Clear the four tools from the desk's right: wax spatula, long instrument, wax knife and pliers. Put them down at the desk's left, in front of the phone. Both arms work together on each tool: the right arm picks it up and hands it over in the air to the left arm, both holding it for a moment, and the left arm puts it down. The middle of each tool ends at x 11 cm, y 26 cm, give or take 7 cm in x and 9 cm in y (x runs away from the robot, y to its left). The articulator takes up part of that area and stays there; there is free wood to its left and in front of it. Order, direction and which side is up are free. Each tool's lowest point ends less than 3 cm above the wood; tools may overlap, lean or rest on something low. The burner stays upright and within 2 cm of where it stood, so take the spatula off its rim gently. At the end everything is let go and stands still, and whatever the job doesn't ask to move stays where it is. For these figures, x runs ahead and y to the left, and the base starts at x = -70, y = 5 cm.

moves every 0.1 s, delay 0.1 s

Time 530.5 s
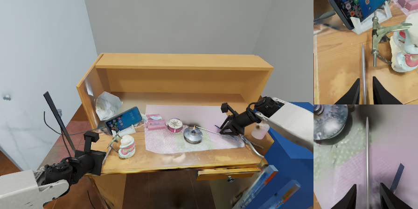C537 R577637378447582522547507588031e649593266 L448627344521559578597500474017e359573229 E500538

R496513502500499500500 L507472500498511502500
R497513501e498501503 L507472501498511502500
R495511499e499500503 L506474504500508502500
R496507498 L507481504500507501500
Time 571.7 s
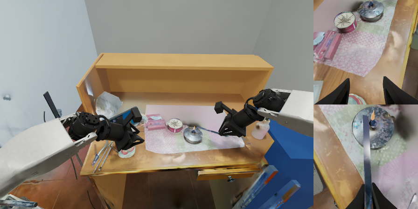C537 R566621358458589519541501591010e659561267 L488613349566565537539513409044e373588255 E500538

R470490494505489500500 L528497505503512501500
R468489495506489500500 L529499504503513501500
R470489495505489500500 L527499505502512501500
R468489494505488500500e489506515 L529499503502512501500
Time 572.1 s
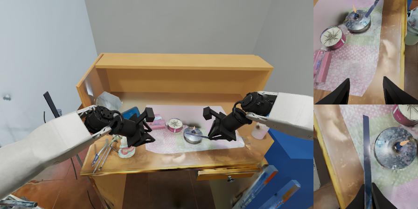C537 R553621353455588515526497597010e656561272 L499613350571565527522516404044e379590264 E500538

R469489496505489499500e488507515 L528499503503512501500
R471492495504491500500 L526500503502512501500
R481496496502494500500 L517500502501507500500
R487491500502496500500 L513500502501504500500
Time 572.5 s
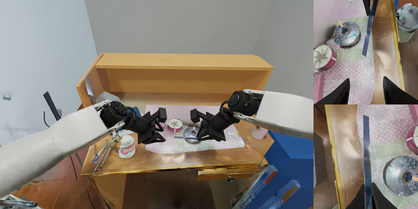C537 R541619350454588511511493599010e652562277 L509613350573566517506518402044e385590273 E500538

R489487503503497500500 L512504499501504501500
R489486505503498500500 L511504500501503501500
R490485505503498500500 L512502500501503500500
R492487505503499500500 L510502499500503500500
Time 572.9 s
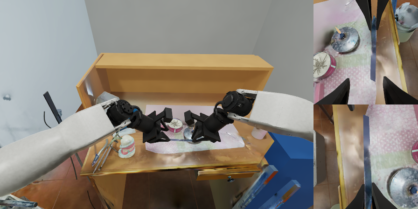C537 R536618348454588509505493600010e649562280 L514614351573566515502520402044e389591277 E500538

R495488505503499500500 L507503500
R495489505 L506503500500502500500
R495488505503499500500 L506503500
R495488505 L506504499500502500500
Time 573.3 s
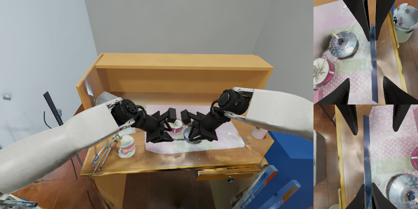C537 R533617348454588509503492600010e648562282 L516614351573566513500520402044e391591278 E500538

R497489505 L505503499
R500490505 L502502499
R502492506
R502492506 L499502500
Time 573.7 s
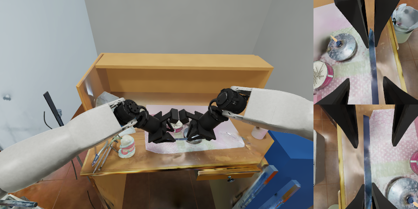C537 R532616348454588509502491600010e647561283 L518614351574566512498520402044e392592279 E500538

R502492506 L499502500
R502492505 L499502500
R502494505 L500502500
R501497503 L500502500
hold
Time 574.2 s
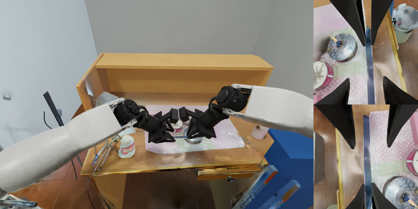C537 R532614349454588510502490599010e647560283 L518614351574566512498520402044e392592279 E500538

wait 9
L500502498500501500495
L500502497500501500495
L499502498500500500492
L499501499501500500492
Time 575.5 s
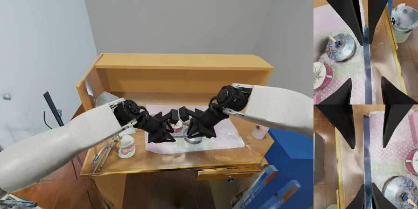C537 R532614349454588510503490599010e647560283 L518615350574566512497520402038e392592279 E500538

L499502499500500500492
L500501499500500500492
L500501499500499500492
L500501499500500500492
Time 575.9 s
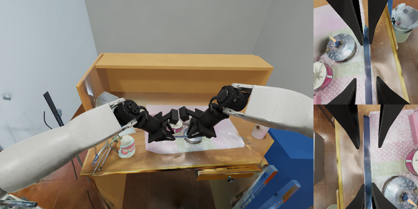C537 R532614349454588510503490599010e647560283 L518615350574566512497520402024e392592279 E500538

L500501500500500500492
L499502501500500500492
L499502500500500500493
L499502500500500500495
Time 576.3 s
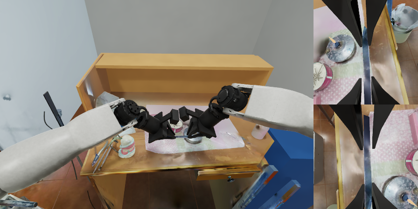C537 R532614350454588511503489599010e647560283 L518614350574566512497521402010e392592279 E500538

R500502499 L499502501500499500495
L499502501500499500495
L500502500500500500495
R500502499 L499502500500500500506
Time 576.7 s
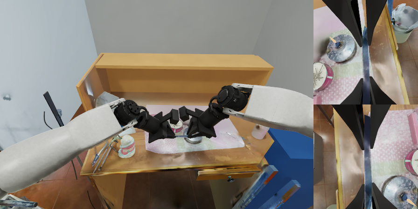C537 R532614350454588511503489599010e647560283 L518614350574566512497521402008e392592279 E500538

hold
R500502500
hold
L500502500
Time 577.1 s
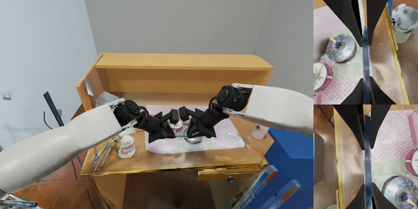C537 R532614350454588511503489599010e647560283 L518614350574566512497521402008e392591279 E500538

R500502500500500500523
R500502500500500500523
R500502500500499500514
hold
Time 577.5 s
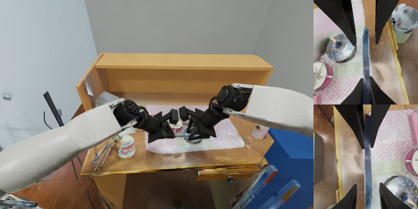C537 R532614350454588511503490599030e647560283 L518614350574566512497521402008e391591279 E500538

hold
hold
R506494498 L499501499
R513487496 L497501499
R520485495 L484502496499500500500
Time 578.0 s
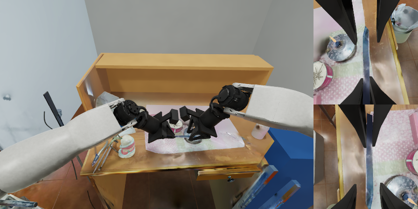C537 R533613349454588510502490600031e648560282 L518614350574566512498521402008e391591278 E500538

R522487495 L472502494498499500500
R518492495 L462503493497498500500
R514496496 L459503494497497499500
R511498496 L461502492497498499500
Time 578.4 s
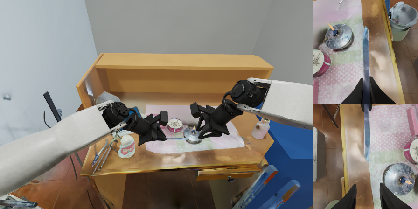C537 R541608347454588510503490599031e653557277 L507615348574566511499518402008e385589273 E500538

R510499495 L462503491497498500500
R510499495 L462503492497498500500e481496473
R511499496e507506490 L463502493497498499500e482497473
R511500496e507506490 L463505491497498499500
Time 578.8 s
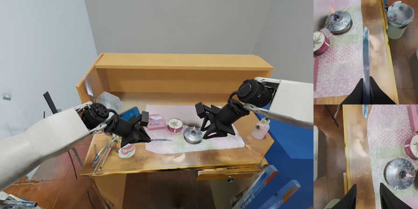C537 R544606345454588511502489599031e655556273 L493614346574566511502515401008e376585263 E500538

R511503494 L462508489496498500500
R511506492 L462504491496498500500
R511504494 L462502492497498499500
R510502495 L462501493497498499500
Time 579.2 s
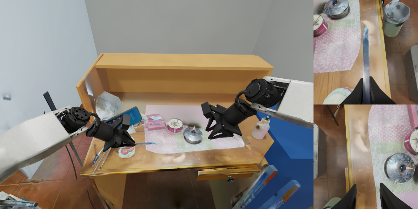C537 R548605344453588511502489599031e658557270 L479616342575566509504510401008e369581253 E500538

R511502494 L461503493497497500500
R511503494 L463510494497497500500
R511503494 L464515494497498499500
R511502495 L467517494497498499500
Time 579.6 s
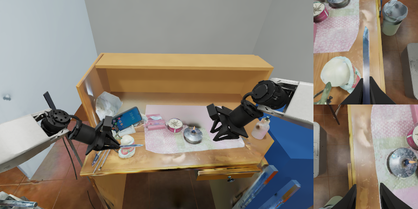C537 R552605342453588511502489599031e660557266 L465617339576565509507506400008e364575245 E500538

R511502494 L478526496497497500500
R511502494 L488534497497498500500
R510502495 L495537498497498499500e504517498
R506501497 L500525498497499499500e504516499
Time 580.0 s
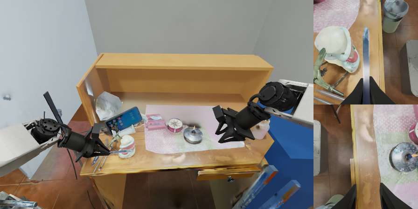C537 R556606340453588511502489599031e662556262 L456626338575565509510502401008e362574240 E500538

R505501498 L502522499
R505501497 L502521500
R505501497 L502518501
R505502497 L502515501
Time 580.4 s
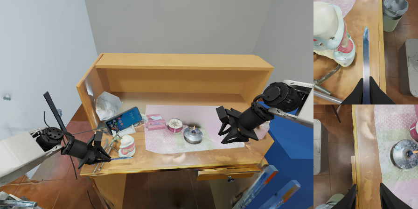C537 R558605339453588511502489599031e663556260 L456634338576565508510500401008e363579240 E500538

R503502498 L502513500
R503502498 L502512500
R502502498 L502510501
R502502498 L501509501
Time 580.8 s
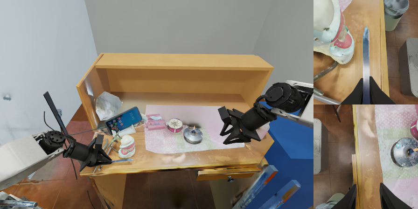C537 R559605338454588511503489599031e664556259 L456638338576565508510500401008e364580240 E500538

R502502498 L502509501
R502502498 L502509501
R502502499 L502506501
R501502499 L502504500
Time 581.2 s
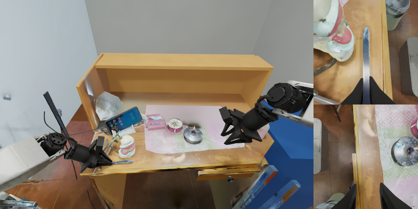C537 R560605338454588511503489599031e665556258 L456641338576565508511500401008e364581240 E500538

L502503500
L502503500
L502503500
L502503500
L502503500
L502503500
L501503500
L501503500
L500503500
L500502499
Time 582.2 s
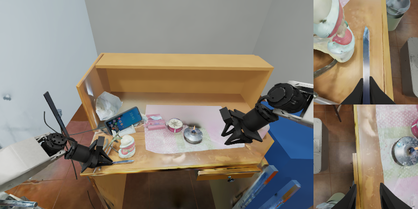C537 R560605338454588511502489599031e665556258 L456641338576564509510501401008e365581241 E500538

L500502499
hold
L500502500
L500502499
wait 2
L500502500499499500516
L500502500499499500516
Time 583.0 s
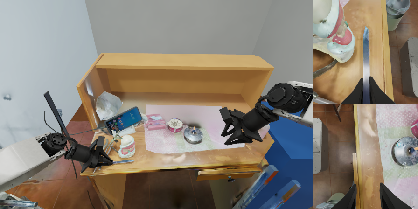C537 R560605338454588511502489599031e665556258 L456641338576564508510501401010e365582241 E500538

L499502501500500500511
L499502501
L499502501
L499502501
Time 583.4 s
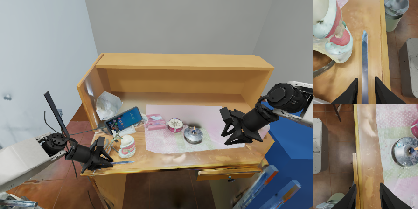C537 R560605338454588511502489599031e665556258 L457641338577564508510500401022e365581241 E500538

L499494501
L499485501
L497466500500497501500
L495450498500495501500
L487441494501490503500
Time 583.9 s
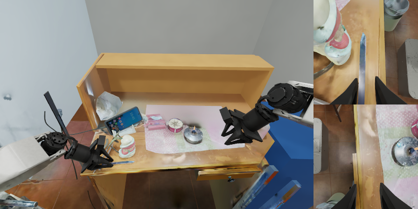C537 R560605338454588511502489599031e665556258 L457636337575565508513498401023e363579239 E500538

L480444492501485505500
L477450483499484505500
L477455482499485505500
L484471487500491503500
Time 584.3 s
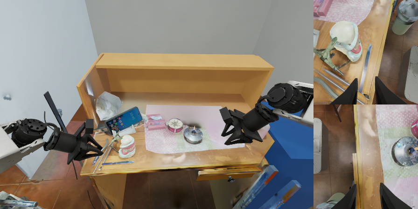C537 R560605338454588511502489599031e665556258 L451615334568569524534499406023e358565230 E500538

L493486493501497501500
L499495499
L502496498
L502496498
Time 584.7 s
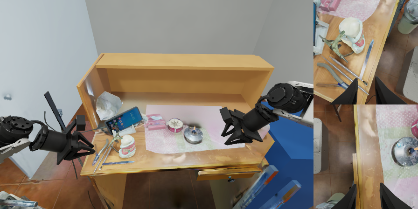C537 R560605338454588511502489599031e665556258 L447611332564571529540501409023e356558225 E500538

L502496498
L502496499
L502497499
hold
hold
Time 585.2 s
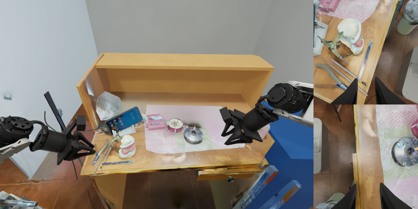C537 R560605338454588511502489599031e665556258 L447610332565571528540500408023e356558225 E500538

hold
hold
hold
hold
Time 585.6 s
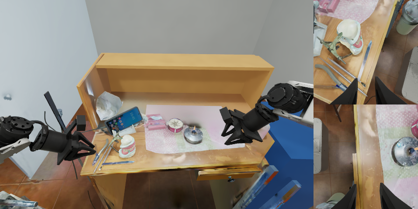C537 R560605338454588511502489599031e665556258 L448610332565571528540500408023e356558225 E500538

hold
hold
hold
L500502500
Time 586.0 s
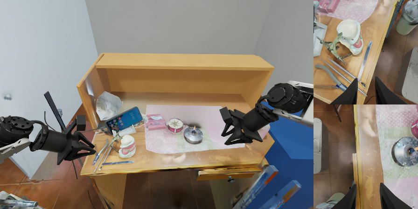C537 R560605338454588511502489599031e665556258 L448610332565571528540500408023e356558225 E500538

hold
hold
hold
hold
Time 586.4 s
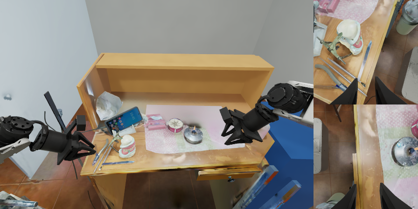C537 R560605338454588511502489599031e665556258 L448610332565571528540500408023e356558225 E500538

done
